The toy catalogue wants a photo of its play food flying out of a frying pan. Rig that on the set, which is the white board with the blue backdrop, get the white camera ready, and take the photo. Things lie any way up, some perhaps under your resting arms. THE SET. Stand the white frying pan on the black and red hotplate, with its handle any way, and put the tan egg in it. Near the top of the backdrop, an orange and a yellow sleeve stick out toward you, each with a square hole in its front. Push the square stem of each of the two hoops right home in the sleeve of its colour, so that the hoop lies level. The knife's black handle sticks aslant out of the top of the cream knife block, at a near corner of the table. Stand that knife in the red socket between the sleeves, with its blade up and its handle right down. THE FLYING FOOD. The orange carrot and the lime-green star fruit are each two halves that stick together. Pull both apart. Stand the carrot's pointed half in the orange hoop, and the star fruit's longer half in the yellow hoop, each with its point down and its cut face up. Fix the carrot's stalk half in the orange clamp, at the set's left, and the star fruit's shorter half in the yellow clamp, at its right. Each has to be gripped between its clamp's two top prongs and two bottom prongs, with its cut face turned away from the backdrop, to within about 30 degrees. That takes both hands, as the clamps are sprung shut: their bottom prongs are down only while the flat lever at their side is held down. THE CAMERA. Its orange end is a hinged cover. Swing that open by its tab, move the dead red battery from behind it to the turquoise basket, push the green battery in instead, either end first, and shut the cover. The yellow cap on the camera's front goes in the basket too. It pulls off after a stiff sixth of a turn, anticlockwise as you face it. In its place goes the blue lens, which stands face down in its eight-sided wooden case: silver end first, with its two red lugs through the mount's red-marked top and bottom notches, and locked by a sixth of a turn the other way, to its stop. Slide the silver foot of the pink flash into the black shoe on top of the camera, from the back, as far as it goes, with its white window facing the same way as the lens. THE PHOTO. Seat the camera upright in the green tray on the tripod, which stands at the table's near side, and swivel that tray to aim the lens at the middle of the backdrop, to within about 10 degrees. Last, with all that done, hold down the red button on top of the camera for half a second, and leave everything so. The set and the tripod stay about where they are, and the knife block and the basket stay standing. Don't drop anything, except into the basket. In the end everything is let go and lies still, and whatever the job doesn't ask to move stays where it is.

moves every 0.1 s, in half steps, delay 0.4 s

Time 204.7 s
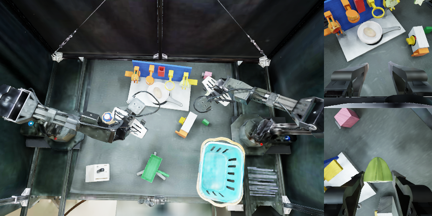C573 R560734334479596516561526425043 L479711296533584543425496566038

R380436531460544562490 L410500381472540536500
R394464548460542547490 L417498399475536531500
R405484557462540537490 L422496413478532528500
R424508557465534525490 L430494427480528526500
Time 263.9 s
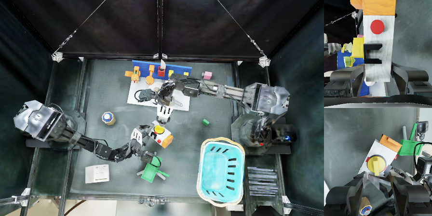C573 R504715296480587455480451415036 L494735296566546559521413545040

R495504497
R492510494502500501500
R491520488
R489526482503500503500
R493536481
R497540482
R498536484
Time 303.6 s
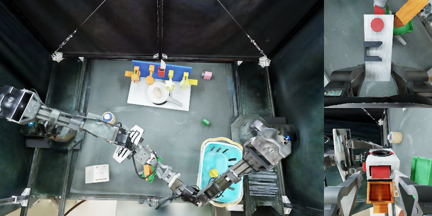C573 R494716255421518559519598495053 L478724270526596488560494580040

R498500500500500502460
R498500500502500501469
R498500499502500500469
R498500499502498500469
R501500498
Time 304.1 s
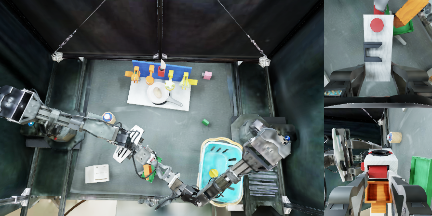C573 R494716255421518559519598496031 L478724269526596488560494580040

R507496494
R515496488
R526494481
R534490473
R538490470
R539486474498500499490
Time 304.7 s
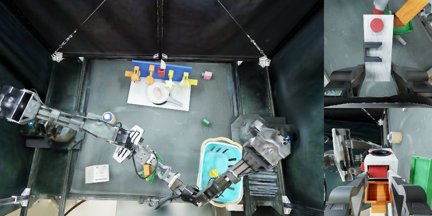C573 R494716255421517559519598496031 L478724269526596488560494580040

R541482475496502499490
R562452507474520488490
R582426537452540475490
R605432539438544460490
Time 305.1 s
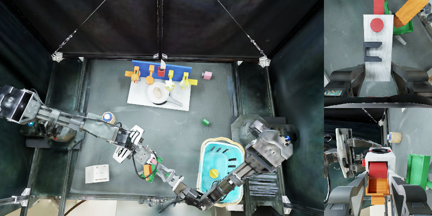C573 R499716251422517560519598496031 L478724269526596488560494580040

R621458529433540449490
R634494507438526435490
R642514489440516428490
R649530470445506421490
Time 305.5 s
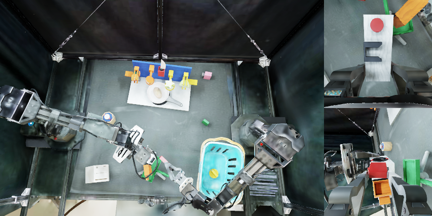C573 R512707255437541566529591471031 L478724269526596488560494580040

R655536459448500418490
R657538454452494417490
R662542455456490416490
R619548466470492438490
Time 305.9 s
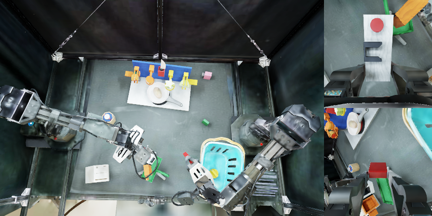C573 R536709255473581551556557439031 L478724269526596488560494580040

R579554478481496459490
R541560490490498478490
R519560495495498489490
R508558498498498492490
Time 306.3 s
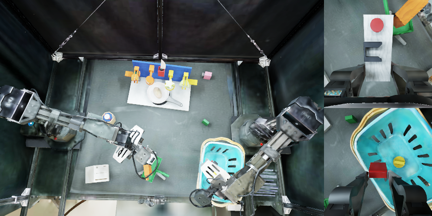C573 R561715248513595529574510433031 L478724269526596488560494580040

R506552499499498494490
R506544499
R506538500
R506528500
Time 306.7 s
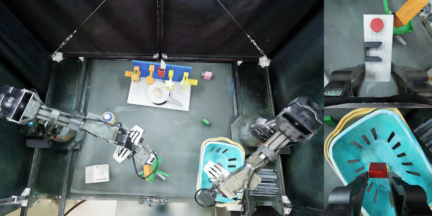C573 R565724246520595525574502433031 L478724269526596488560494580040

R508522500
R508516500
R508514498
R508512500
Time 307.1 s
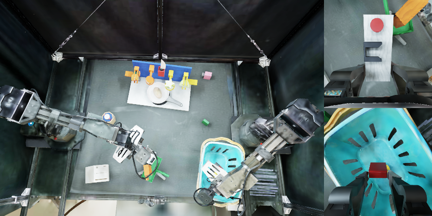C573 R565729246520595525574502433031 L478724269526596488560494580040

R508512500
R506510500
R506510500
R506510500
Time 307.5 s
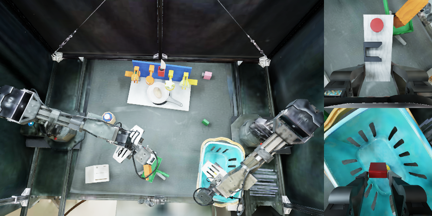C573 R565730247520595525574502433031 L478724269526596488560494580040

R506510500
R508510500
R506508499
R504506499
R504504499
R502504500
R504504499
R504504499
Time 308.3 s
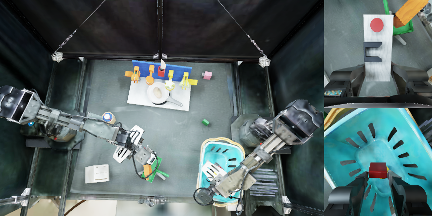C573 R566731247521595525575501433031 L478724269526596488560494580040

hold
R502504501
R504504499
R504502499
R502504501
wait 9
R500498500500500500524
R502500500500500500524
R500486500500500500520
R500474500
R500438500
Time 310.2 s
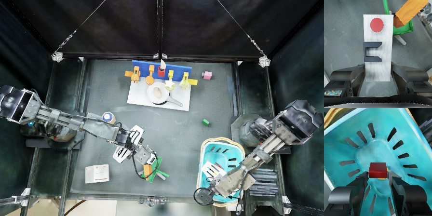C573 R566731247522594525575500433034 L478724269526596488560494580040

R497402495
R484398533482500517500
R475408570466500529500
R463444613459502541500
